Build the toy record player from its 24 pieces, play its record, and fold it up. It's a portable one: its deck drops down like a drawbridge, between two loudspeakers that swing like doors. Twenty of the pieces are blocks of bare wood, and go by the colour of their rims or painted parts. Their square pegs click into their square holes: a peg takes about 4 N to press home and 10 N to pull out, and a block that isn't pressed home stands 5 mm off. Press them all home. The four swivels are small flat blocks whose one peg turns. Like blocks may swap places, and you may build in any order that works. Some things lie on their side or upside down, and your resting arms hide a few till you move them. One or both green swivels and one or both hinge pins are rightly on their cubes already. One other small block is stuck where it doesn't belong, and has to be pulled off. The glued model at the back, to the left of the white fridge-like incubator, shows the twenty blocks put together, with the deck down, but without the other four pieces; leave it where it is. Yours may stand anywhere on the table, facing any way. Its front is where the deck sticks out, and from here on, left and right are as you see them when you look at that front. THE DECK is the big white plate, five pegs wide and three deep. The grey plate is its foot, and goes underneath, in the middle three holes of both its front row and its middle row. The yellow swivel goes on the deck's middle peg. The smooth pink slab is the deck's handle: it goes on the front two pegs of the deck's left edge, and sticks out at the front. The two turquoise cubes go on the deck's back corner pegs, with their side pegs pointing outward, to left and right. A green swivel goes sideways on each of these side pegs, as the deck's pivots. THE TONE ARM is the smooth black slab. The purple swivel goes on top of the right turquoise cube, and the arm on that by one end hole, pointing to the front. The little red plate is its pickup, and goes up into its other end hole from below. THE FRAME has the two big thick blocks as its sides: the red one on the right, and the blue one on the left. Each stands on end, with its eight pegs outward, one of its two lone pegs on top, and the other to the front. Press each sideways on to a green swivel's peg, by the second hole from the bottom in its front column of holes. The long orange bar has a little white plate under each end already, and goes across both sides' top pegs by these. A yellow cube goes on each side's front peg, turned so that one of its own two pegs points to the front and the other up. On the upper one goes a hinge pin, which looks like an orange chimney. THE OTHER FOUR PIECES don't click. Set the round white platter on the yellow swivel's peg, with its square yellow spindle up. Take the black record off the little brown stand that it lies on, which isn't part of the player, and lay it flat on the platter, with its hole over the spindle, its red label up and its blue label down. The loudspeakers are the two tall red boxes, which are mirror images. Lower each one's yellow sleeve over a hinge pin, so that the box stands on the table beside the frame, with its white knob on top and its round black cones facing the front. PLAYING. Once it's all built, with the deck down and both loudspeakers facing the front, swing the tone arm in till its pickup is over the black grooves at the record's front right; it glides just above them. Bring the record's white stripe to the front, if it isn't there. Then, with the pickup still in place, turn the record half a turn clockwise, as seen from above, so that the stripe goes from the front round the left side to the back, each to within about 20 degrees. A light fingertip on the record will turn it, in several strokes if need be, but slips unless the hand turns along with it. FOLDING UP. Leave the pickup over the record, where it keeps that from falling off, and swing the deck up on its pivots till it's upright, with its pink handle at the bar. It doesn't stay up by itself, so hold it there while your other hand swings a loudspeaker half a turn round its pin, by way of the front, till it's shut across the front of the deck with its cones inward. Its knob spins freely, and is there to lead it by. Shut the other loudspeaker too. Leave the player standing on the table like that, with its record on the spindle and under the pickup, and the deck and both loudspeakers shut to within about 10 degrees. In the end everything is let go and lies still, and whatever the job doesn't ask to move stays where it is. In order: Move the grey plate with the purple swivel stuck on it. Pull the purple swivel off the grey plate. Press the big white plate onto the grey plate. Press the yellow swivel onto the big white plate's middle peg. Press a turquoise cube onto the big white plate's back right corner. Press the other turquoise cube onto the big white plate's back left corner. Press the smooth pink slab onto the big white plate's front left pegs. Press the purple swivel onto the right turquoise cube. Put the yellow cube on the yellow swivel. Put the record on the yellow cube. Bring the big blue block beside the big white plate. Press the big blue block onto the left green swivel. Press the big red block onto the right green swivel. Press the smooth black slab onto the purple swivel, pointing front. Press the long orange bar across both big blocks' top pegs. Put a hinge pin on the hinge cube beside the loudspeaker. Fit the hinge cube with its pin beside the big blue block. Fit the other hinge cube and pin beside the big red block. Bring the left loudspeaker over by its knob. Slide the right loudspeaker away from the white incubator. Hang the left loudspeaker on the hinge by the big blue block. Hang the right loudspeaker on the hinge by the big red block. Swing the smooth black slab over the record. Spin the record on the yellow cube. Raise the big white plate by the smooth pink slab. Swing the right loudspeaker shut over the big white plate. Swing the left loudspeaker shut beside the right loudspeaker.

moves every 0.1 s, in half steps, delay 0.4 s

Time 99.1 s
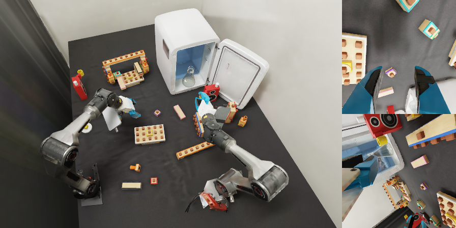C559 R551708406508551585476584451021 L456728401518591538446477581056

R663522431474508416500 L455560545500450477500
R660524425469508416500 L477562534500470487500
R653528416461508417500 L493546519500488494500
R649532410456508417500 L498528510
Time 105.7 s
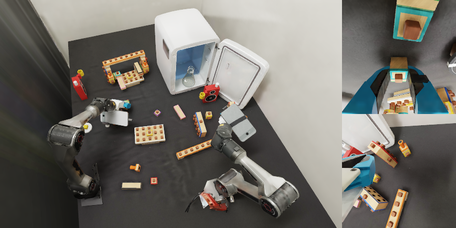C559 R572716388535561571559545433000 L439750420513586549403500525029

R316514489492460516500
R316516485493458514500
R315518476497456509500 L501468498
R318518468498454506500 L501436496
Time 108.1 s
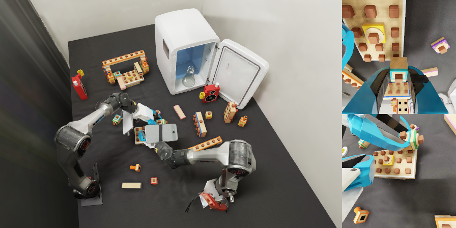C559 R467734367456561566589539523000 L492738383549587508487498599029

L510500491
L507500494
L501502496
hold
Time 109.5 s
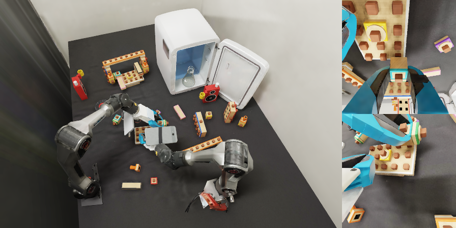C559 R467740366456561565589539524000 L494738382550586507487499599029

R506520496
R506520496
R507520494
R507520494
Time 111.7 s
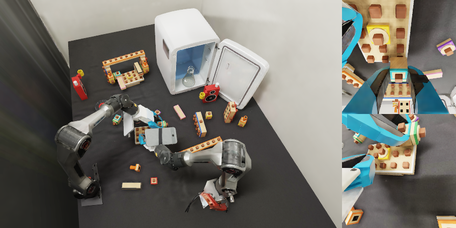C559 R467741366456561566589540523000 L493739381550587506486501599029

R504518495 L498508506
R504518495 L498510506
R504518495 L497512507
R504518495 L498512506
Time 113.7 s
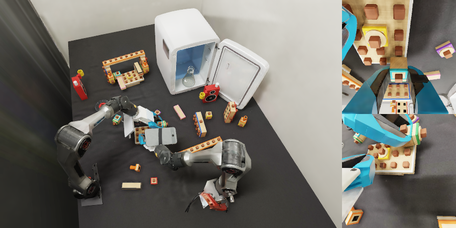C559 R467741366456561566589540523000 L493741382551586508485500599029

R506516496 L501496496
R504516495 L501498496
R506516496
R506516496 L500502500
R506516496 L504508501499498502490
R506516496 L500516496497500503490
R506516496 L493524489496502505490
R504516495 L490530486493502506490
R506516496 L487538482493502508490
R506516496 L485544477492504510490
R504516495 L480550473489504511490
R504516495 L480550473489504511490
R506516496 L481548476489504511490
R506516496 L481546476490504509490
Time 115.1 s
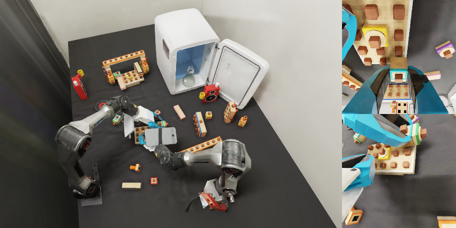C559 R467741366456561566589540523000 L493741382550586508485499599029

R506516496 L481544476490504509490
R506516496 L481542476490504509490
R504516495 L482542474490502509490
R506516496 L490522486494500504490
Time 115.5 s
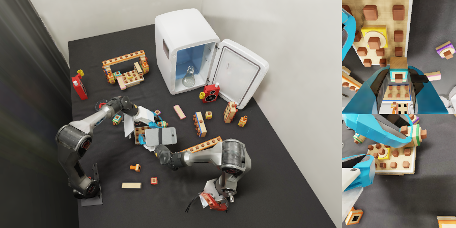C559 R467741366456561566589540523000 L493742382550586508485499599029

R506516496 L500506496498498499490
R506516496 L498506495
R506516496 L498508495
R506516496 L496510494
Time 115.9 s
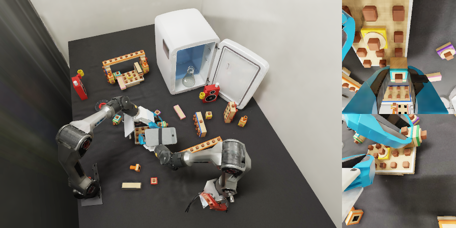C559 R467741366456561566589540523000 L493742382550586508485500599029

R506516496 L498508495
R504516495 L498508495
R506516496 L498510495
R506516496 L498508495
R506516496 L498508495
R504516495 L498508495
R504516495 L498508495
R506516496 L498508495
R506516496 L498508495
R506516496 L498508495
R501498498500500500500 L503498503501500498514
R497480501501500503500 L507488509503498497512
R497482501 L507490509503498497510
R497484501 L512482513506498496500
R497484501 L514480514507500494500
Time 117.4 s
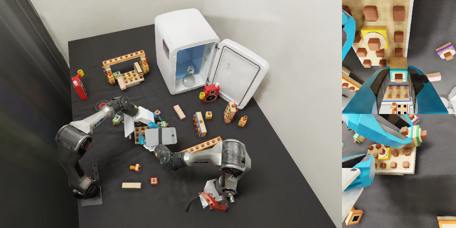C559 R466741366456561566589540523000 L492743382549587508485500599035

R497484501 L514480514507500494500
R499484502 L514480514506500496500
R497486501 L516480514506498496500
R497486501 L517480513506498496500
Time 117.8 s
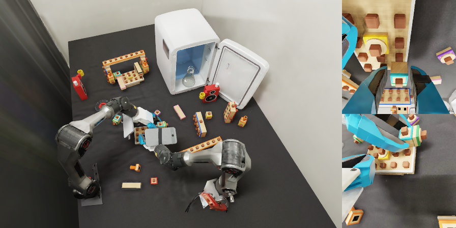C559 R467741366456561566589540523000 L492744382549587507485500599040

R497486501 L515482512506498496500
R497488503 L513482511504500495500
R497488503 L514484509504500495500
R499488504 L511484511
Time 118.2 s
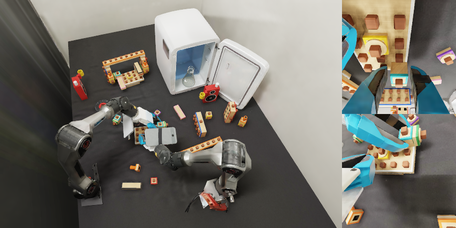C559 R467741366456561566589540522000 L491744381549587507485500599040

R499488504 L507488511
R499490504 L503490510
R499494504 L499494508
R500496504 L499496508
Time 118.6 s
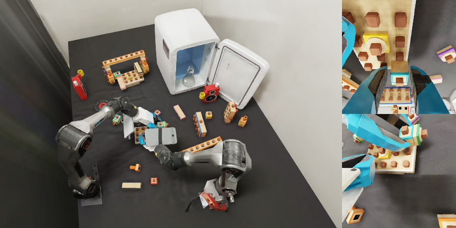C559 R467741365456561565589540522000 L493743381549587507486500599040

R500496504 L497496507
R500496504 L496498505
R500496504 L497500503
R500498504
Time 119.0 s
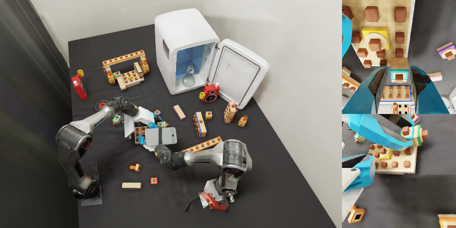C559 R466740365455561565589541523000 L493742382550586508485499599040

hold
hold
hold
hold
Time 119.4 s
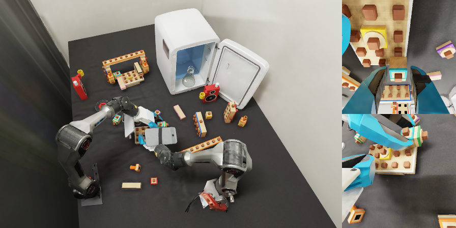C559 R466740365455561566589540523000 L494742382550586508485499599040

R514474484497500501500 L489472496
R529450468496498500500 L479442492
R510454416480492514500 L448418502499488504500
R484478372463484525500 L422410509496476505500
R463502337449478532500 L385440528495454507500
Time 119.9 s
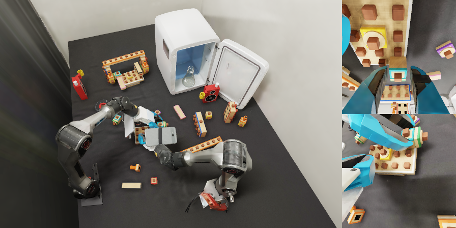C559 R467739365455560566588541523000 L493742382551586509485499599040

R450512319440474535500 L362470538495440507500
R454510310436476534500 L348498541496430505500
R461506306433476531500 L341514537496426505500
R477500306431478525500 L341522530497424501500
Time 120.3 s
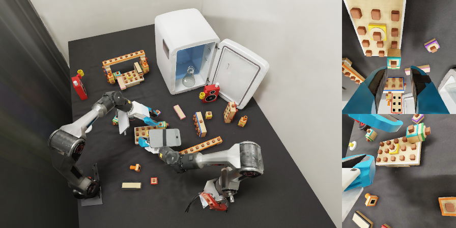C559 R466731351445562555582553522000 L483728385549586514474499597040

R489498306430478521500 L341524526500424500500
R504494305428478516500 L351528517502430501500
R517490306425478513500 L362532510503434499500
R533486308425478506500 L388540509503446499500
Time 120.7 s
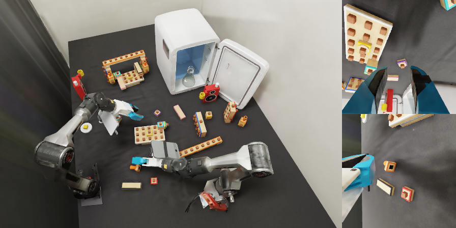C559 R460732323429565526569572511000 L459728392538587530438500578040

R544480309423476501500 L409546509503456497500
R558476317423476495500 L447550510504472500500
R572474320425474489500 L474550512504486501500
R591472325428472482500 L494532511502494501500
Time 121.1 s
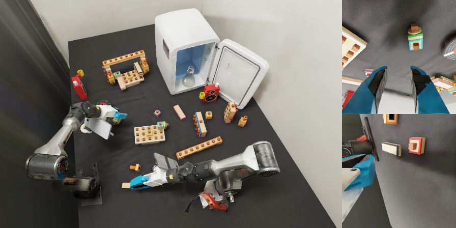C559 R462732294423563495563577491000 L436733394525587543413500550040

R602470331427472477500 L500520504
R608468348433474473500 L503512499
R611468362438474471500 L503512497
R602468387447478472500 L503510497
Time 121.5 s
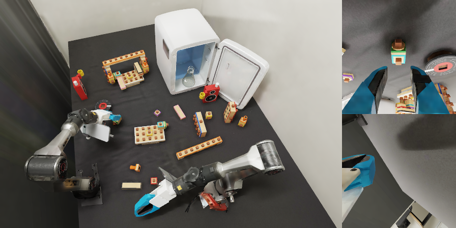C559 R473728264429556458570564468000 L429740396519586547408499539040

R595472405452478474500 L504510495
R580476428463482478500 L504510495
R567476442468484482500 L501508496
R543478460479490488500 L501504498
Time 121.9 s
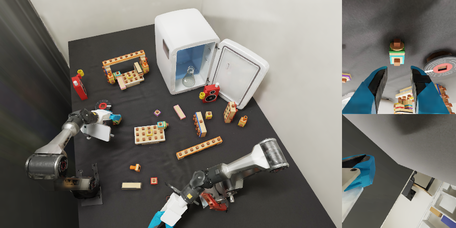C559 R489725245443549435581542460000 L429740396519586547408499538040

R526484476486494493500
R514488484491496497500
R513492488494496498500
R513492488494496498500
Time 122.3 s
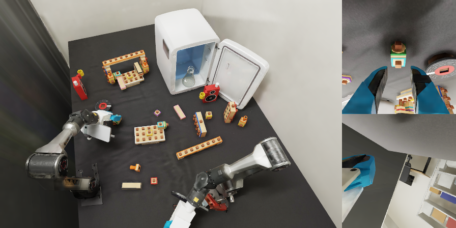C559 R497723237451545425587530461000 L429741395519586547408500539040

R511492487494496498500
R511492489494498498500
R507496492
R501498496
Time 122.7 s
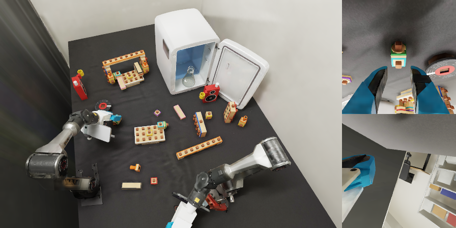C559 R498722237451544425587529461000 L430741395519586547408500539040

hold
hold
hold
hold
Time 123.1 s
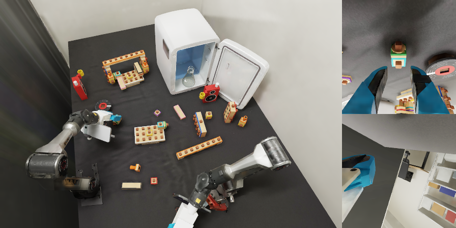C559 R499722236453543423588528461000 L430741395519586547408500539040

hold
L503512503500500500517
L504526506500500500517
L505534508500500500509
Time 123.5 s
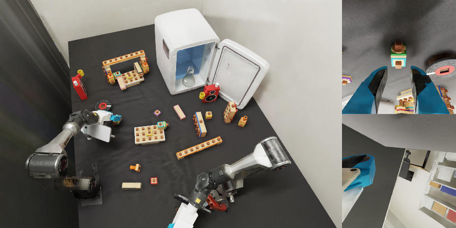C559 R499722236452543423588527460000 L430741395519586547408499539040

L505536508
L505530510
L505526510
L504520508
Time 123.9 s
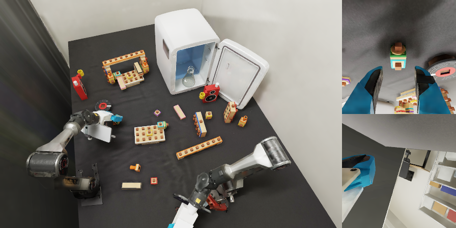C559 R499722235452543423588527460000 L430744396519587547408499539056

L504518506
L503512503
L504506501
L503502499
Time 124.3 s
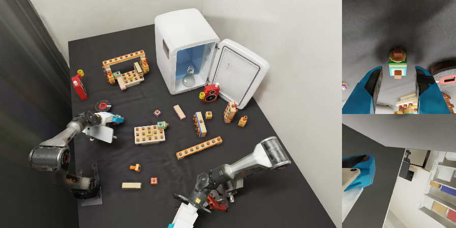C559 R499722235452543423588527460000 L430749398519586547408499539057

hold
hold
L503502499499500497460
L503502499499500497460
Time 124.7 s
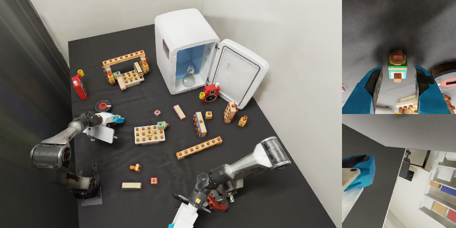C559 R499722235452543423588527460000 L430750398519586547408499539057

L500502500500500500460
L498502499500500500471
L498502499500500500471
L498502499500500500471
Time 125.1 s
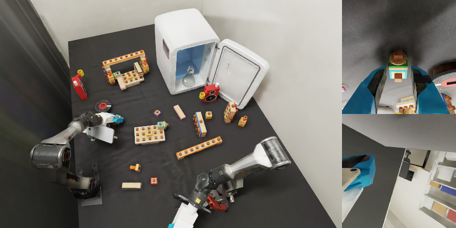C559 R499722235452543423588527460000 L431750398519586547408500539029

hold
hold
hold
hold
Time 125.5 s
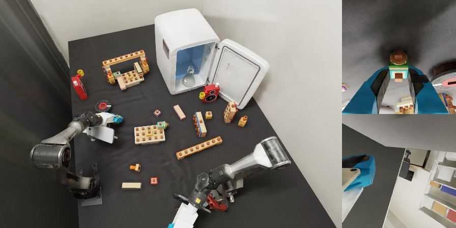C559 R499722235452543423588527460000 L431750398520586547408500539029

R471488521492518493500 L501470498
R442476542484538486500 L503438497
R408464575469562474500 L533416480493530506490
R388450599459576468500 L562400470494558511490
R382448620449584464500 L601414448494592511490
R386452635446588463500 L623432428495610507490
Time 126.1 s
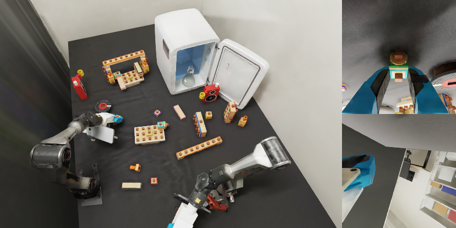C559 R496722238449543426586524454000 L431749397520587545408501538029

R395462649439590462500 L626450421500614500490
R404470659437592464500 L621460421503610493490
R421478667432594464500 L601484431504592489490
R434486672430594465500 L584500442505576487490
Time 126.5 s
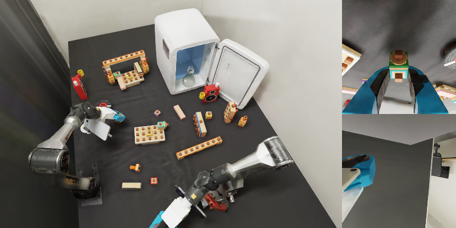C559 R479716254428540443560494420000 L442736391531590532430499571029

R451502676425596466500 L553520462503548491490
R466516677425598466500 L530530481503526493490
R485528676423600467500 L517520489501510496490
R500534673420604468500 L510508495
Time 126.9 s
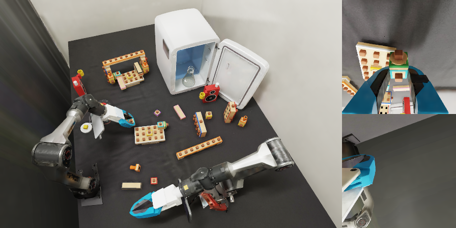C559 R465713279414541471509456411000 L458734380547587512476500597029

R518540665419606472500 L509496499
R529544656420606474500 L509492499
R541544648421606477500 L510492495
R550546640423606478500 L510492495
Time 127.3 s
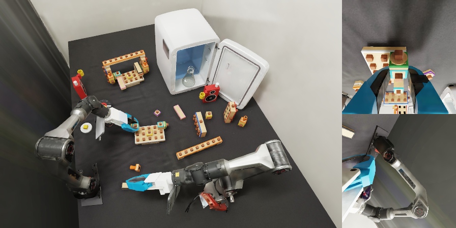C559 R462717306415552501455428447000 L461739378550586508485499599029

R560544638424608480500 L508494496
R566542638426610481500 L505494498
R569536635437598485500 L503494497
R569534630449586487500 L501496496
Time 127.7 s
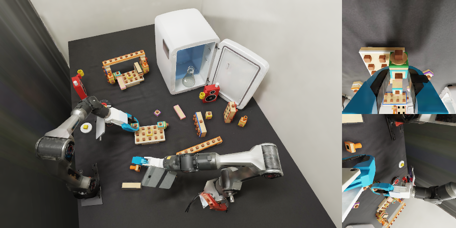C559 R468724332434571523433430525000 L462738378550586508486499599029

R559536612467562492500 L501496498
R550540595479544492500 L500496500
R533546561489526496500 L499496502
R520548537494514498500 L499496502
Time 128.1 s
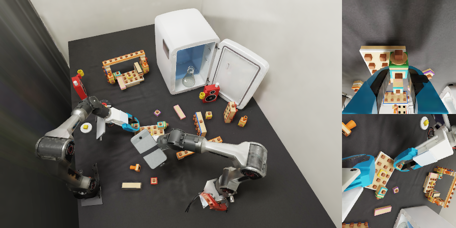C559 R477730354454585527456452576000 L462738377550586508486499599029

R510532519498506499500 L499496502
R506518513 L499496502
R505506510 L499498502
R505500510 L499498502
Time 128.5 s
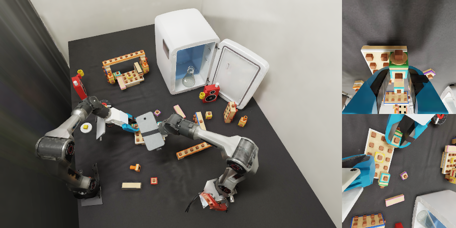C559 R482737363461588527467459585000 L462738377550586507486500599029

R507500511
R507502509
R505502508
R504502506
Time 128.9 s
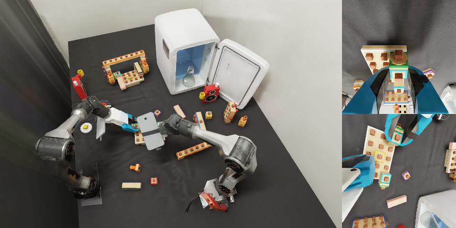C559 R482738363461588527467460586000 L462738377551586508486499599029

R503498503
hold
hold
hold
R502514501
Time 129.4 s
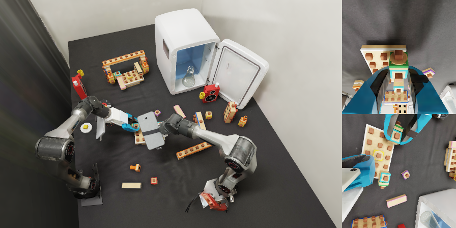C559 R482739364461588527468459586000 L462738377551586508486499599029

R501528503
R500532504
R499530504503500499500
R503528497501500498500
R509530493498502495500
R507522492
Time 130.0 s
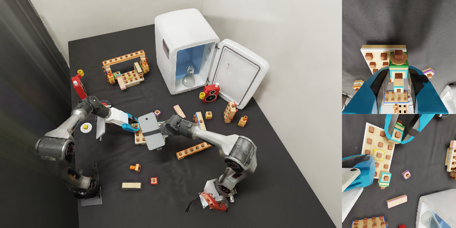C559 R483742364461588527468459585000 L462738377551586508486499599029

R507518492
R507520492
R507518492
R507518492
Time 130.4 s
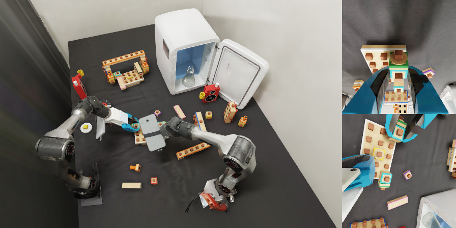C559 R483744365461588528468459585000 L462738377551586508486499599029

R507520492
R507518492
R507518494
R507516494
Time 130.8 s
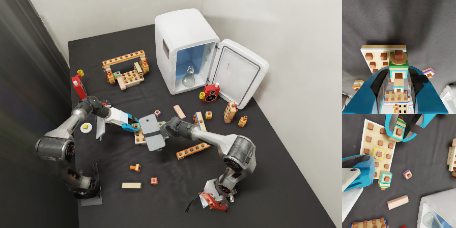C559 R483744365461588528469459585000 L462738377551586508486499599029

R507516494
R507516494
R507516494
R507516494
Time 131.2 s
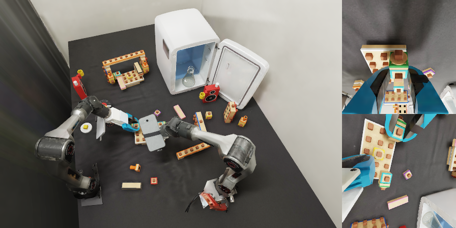C559 R483744365462588529468458585000 L462738377551586508486499599029

R507516494
R507516494
R507516494
R507516494
R507516494 L496504500
R507516494 L490504498
R507516494 L492508499
R507516494 L494512498
R507516494 L498514495
R507516494 L500516494
R507516494 L500516496
R507516494 L501516498
R507516494 L501518498
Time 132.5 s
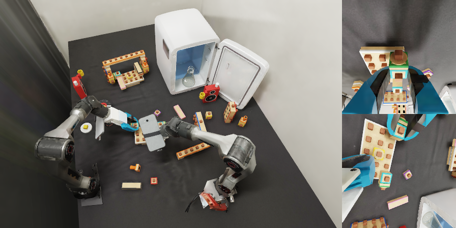C559 R483744365462588529468458585000 L461738378551586508486499599029

R507516494 L499520497
R507516494 L499518497
R507516494 L499516497
R507516494 L499516497
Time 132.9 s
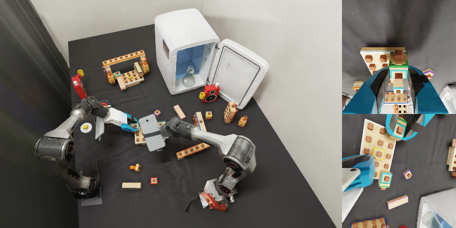C559 R483744365462588529468458585000 L461738378551586508486498599029

R507516494 L499516497
R507516494 L499514497
R507516494 L501512498
R507516494 L499512497
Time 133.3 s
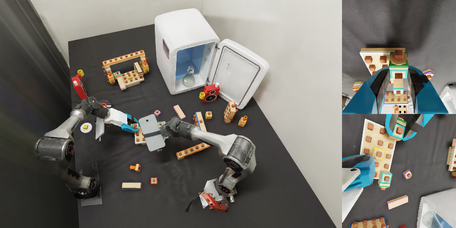C559 R483744365462588529468458585000 L461739378551586509486498599029

R507516494 L497512497
R507516494 L497510497
R507516494 L497510497
R507516494 L494506498
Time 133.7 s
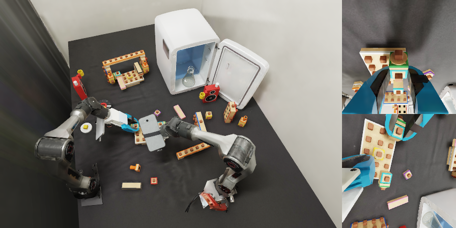C559 R483744365462588529468458585000 L461739378551585509486499599029

R507516492 L496498500
R507516492
R507516494
R507516492
